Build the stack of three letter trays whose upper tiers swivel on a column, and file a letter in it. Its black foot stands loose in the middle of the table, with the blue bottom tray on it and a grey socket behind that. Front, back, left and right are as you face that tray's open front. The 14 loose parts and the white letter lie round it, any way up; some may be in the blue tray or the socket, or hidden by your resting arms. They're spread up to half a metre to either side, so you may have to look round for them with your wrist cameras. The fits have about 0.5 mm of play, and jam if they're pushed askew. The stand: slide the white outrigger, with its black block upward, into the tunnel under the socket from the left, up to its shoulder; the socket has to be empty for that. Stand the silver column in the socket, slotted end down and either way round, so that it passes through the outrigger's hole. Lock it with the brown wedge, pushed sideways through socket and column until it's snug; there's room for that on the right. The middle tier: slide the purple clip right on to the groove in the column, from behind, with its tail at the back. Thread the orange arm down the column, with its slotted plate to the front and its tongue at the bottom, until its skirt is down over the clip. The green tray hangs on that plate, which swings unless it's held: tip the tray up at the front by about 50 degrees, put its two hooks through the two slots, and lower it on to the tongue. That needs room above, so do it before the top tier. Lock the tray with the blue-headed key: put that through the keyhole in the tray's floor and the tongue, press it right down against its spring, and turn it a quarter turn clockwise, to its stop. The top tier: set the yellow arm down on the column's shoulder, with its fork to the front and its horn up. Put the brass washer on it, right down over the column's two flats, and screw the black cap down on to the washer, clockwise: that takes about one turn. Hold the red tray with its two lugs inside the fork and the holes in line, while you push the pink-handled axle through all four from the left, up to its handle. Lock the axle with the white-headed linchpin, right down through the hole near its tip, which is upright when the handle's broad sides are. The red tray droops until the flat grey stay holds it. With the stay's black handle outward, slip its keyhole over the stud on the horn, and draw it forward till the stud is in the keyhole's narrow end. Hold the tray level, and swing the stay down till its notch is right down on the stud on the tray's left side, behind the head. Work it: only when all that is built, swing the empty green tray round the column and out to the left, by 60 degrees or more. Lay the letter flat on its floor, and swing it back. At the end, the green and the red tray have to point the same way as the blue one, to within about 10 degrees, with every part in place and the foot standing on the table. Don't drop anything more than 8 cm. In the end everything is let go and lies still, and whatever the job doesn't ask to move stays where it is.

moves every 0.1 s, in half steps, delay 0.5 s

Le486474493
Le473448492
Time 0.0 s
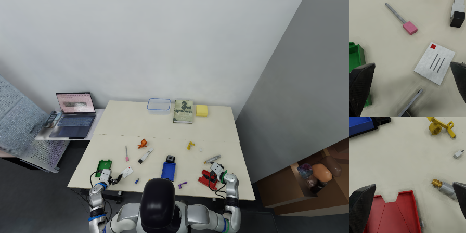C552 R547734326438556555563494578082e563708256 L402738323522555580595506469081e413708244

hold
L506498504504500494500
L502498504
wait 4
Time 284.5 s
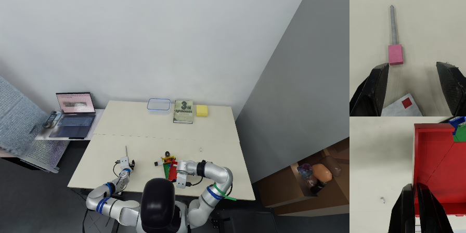C552 R511717315506598518402502518002e546649291 L417747344485557581598501518050e406689277

R483506509502480502499 L498492504506496500500
R483506509502482502499 L498496502504496498500
R481508509502482502499 L498498500506496498500
R481508509502482502499 L496498500506496498500
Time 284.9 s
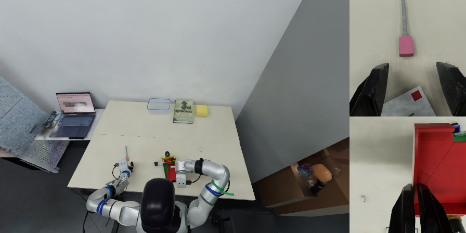C552 R506720317501598519400501497002e544652295 L414749342479555581597500524050e406692275

R485504507502486502499
R492498505502492502499 L502494504
R494496504 L504494504
R494496502 L504496504
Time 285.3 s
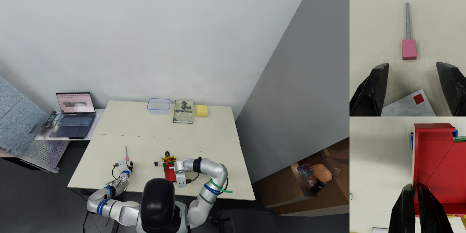C552 R504722318498598519401501485002e543653297 L413749342477553582596499527050e406693274

R496496504 L504496502
R496496504 L504498502
R496498502
R498498502
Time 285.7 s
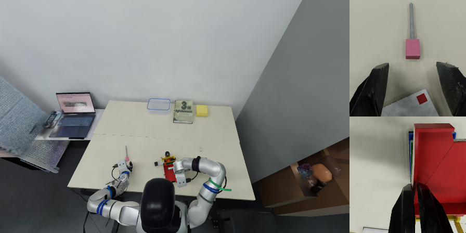C552 R503723318497598519402501479002e542654298 L412749342476552582596498529050e406693274

hold
hold
hold
L497506514500500502486
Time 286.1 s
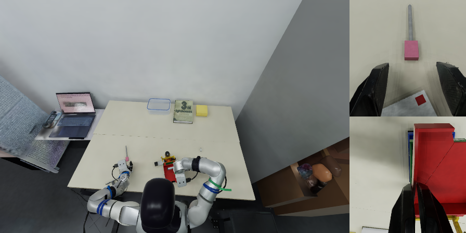C552 R502723318496598519402500478002e542654298 L412749342476551583596498529050e406694274

L492512525500500502486
L486518529498500502491
L484518523
L487514513
L489512509
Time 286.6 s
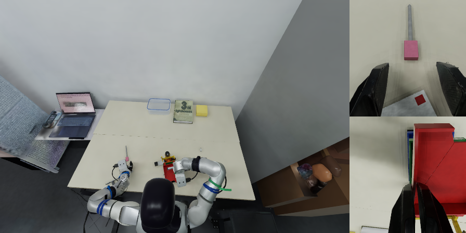C552 R502723318496598519402500478002e541654298 L412749342476551583596498529047e406694274

L489510511
L491510513
L491510513
L491510513
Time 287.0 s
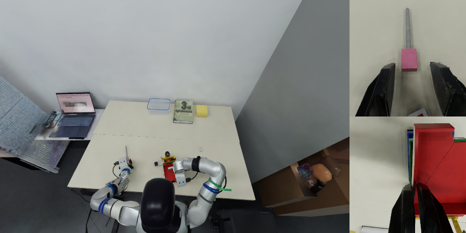C552 R502723318496598519402500478002e542654298 L411750347476550583596499528036e407696277

L491508509
L492506505e502510496
L494502502e500508494
L496500502
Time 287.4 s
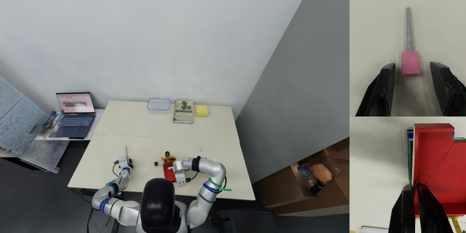C552 R502723318496598519402500478002e542654298 L411752349476550583596499528036e408698278

hold
hold
hold
hold
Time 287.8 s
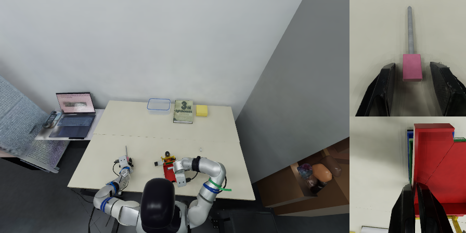C552 R502723318496598519402500478002e542654298 L410753351476551583596499529036e409699279

L500500500500500502464
L500500500500500502464
L500500500500500500478
L500500500500500500481
L500500500500500500481
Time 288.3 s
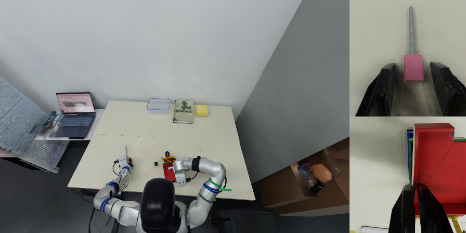C552 R502723318496598519402500478002e542654298 L409753351476551583596499529036e409700278

L498500500500498500481
hold
hold
hold
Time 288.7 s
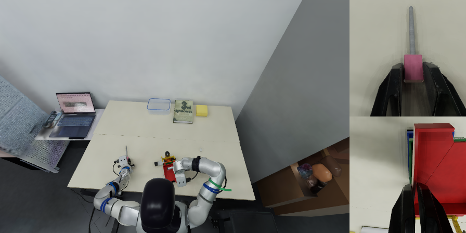C552 R502723318496598519402500478002e542654298 L410753351476551583596499529019e409700278

hold
R500502500 L506480494506504506490
R500502502 L513460491509510513490
R498502502 L523446484516518523490
R500502504 L530448480520522530490
R498504502 L534452476524524534490
R500504502 L536452477526526534490
R500504502 L536454477524526534490
L536456477524526534490
R500504502 L536460477522526534490
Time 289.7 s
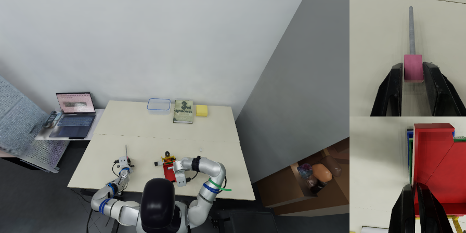C552 R502723319496598519402500478002e541654298 L411748349476544586597507524019e408697276

L536466477521526536490
R500504500 L536470477521526536490
R500504502 L536476477519526536490
R500504502 L534478476519526536490
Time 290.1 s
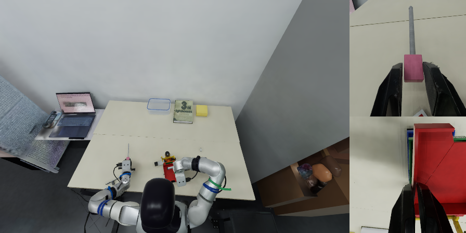C552 R502724319496598519402500478002e541654298 L416740345481527594596524513019e406695273

R500504502 L532480476517524537490
L532484476517524537490
R500502502 L530484476517524537490
L534488476515528537490
